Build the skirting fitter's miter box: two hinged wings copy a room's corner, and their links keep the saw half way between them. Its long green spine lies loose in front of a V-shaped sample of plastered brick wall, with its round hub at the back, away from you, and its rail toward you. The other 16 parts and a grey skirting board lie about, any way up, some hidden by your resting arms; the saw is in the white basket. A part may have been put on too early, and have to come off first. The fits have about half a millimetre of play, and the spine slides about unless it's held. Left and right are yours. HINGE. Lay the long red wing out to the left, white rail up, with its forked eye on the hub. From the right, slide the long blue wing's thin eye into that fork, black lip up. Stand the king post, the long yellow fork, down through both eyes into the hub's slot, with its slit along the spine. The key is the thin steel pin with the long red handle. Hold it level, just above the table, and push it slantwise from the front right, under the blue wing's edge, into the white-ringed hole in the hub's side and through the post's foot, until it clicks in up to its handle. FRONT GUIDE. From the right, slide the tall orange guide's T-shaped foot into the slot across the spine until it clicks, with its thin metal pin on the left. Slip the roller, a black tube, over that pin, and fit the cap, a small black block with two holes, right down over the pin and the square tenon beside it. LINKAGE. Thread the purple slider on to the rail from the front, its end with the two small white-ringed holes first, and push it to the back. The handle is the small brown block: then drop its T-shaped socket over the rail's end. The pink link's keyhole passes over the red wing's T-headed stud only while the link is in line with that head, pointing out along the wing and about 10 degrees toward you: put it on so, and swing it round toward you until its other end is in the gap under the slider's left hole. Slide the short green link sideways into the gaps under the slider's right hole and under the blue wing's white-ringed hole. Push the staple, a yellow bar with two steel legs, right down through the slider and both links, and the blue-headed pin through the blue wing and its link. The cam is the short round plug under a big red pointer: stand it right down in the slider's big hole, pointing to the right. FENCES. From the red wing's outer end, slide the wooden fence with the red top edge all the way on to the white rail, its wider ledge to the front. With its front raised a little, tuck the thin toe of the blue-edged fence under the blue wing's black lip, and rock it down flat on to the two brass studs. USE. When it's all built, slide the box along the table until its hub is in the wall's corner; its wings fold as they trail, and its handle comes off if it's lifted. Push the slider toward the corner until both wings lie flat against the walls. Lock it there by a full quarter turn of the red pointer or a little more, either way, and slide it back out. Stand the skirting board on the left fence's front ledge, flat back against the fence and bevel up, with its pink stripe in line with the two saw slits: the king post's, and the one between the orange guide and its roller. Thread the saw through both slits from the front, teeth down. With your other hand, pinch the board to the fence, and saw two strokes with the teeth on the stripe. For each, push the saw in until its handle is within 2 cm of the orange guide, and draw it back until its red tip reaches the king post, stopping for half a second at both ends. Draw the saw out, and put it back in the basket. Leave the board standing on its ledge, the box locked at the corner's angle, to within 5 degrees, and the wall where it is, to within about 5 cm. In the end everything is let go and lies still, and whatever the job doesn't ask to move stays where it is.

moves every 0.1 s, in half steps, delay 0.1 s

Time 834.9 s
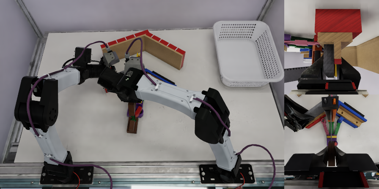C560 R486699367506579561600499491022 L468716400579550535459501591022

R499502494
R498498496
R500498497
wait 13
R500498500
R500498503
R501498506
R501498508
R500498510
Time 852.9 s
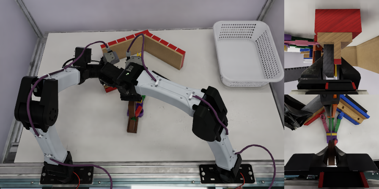C560 R486699366505585553600500491022 L468716400579550535459500591022

R497502500
R496504499
R496506499
R497506500
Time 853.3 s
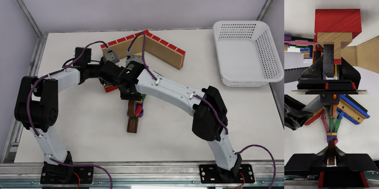C560 R486699366505586551600501490022 L468716400579550535459500591022

R497506500
R497506500
R498506499
R498504499
hold
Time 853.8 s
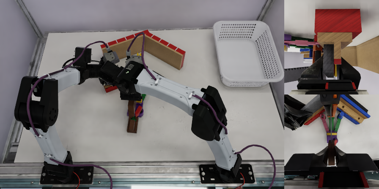C560 R486699366505586551600500490022 L468716400579550535459500591022

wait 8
R502502501
R503502502503500500490
hold
hold
R502500501
R500498503501498498490
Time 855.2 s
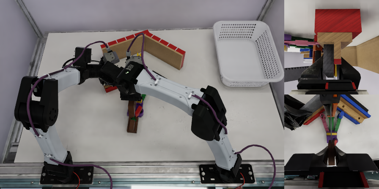C560 R486700366505586551600500490022 L468716400579550535459500591022

R502498504
R502496507
R501498508
R500498510
R500496513
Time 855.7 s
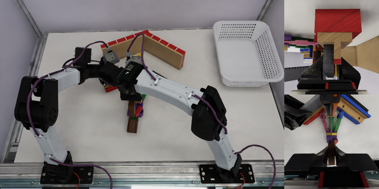C560 R486700366505586551600499491022 L468716400579550535459500591022

R501496516
R500496520
R500496523
R498496526499500502490
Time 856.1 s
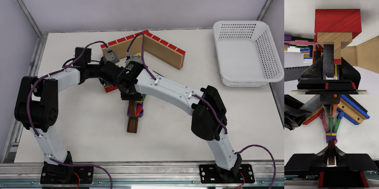C560 R486700366506586551600498492022 L468716400579550535459500591022

R498496529
R497496530
R499494527
R498492529
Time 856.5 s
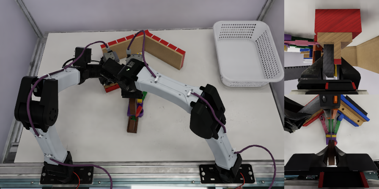C560 R486701369506587550600498492022 L468716400579551535459500591022

R498492532
R499492534
R499490534
R500490533
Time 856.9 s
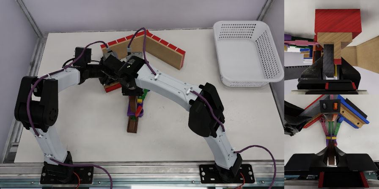C560 R487701371505587549600498492022 L468716400579551535459500591022

R500488536
R500488536502500501490
R500488536
R500488536
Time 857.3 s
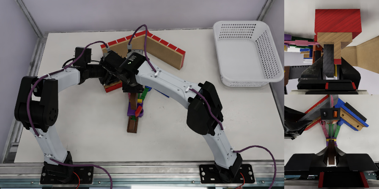C560 R487701374505587549600498492022 L468716400579551535459500591022

R502488534
R502488534502502501490
R502488534
R503488532
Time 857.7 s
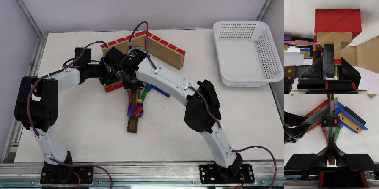C560 R487701378505588548600498492022 L468716400579551535459500591022

R502488530
R502488530
R502488530
R502488530
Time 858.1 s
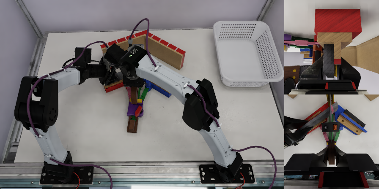C560 R487701381505588547600498492022 L468716400579551535459500591022

R502488530503502502490
R502488527
R502490527
R502490527
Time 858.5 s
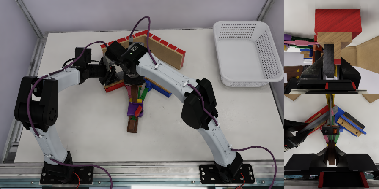C560 R488701383505588547600499492022 L468716400579551535459500591022

R502490527
R499490527
R499490527
R499490524
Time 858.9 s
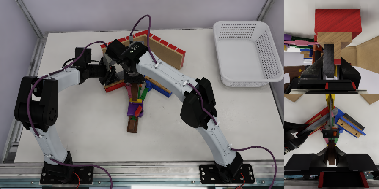C560 R488701384505588546600499492022 L468716400579551535459500591022

R500490523
R500490520
R501490518
R501490518
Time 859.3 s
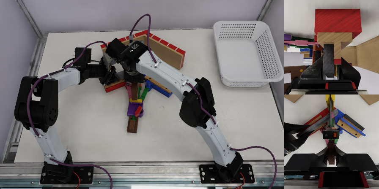C560 R488701385505589546600498492022 L468716400579551535459500591022

R499490517
R499490517
R499490512
R499490507
R498490503
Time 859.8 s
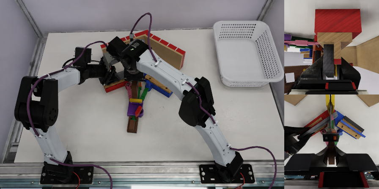C560 R488701387505588547600499491022 L468716400579551535459500591022

R498490503
R499490502
R499492502
R499492502
